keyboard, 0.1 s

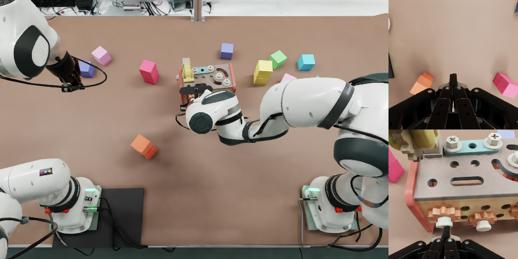R 0 919 460, -6 81 59, 100 1 8, 1. L -395 699 417, 0 100 0, -1 0 100, 1. Camera 1040, 0 94 35, 100 0 0

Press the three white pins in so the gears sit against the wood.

R> x1 L> x1
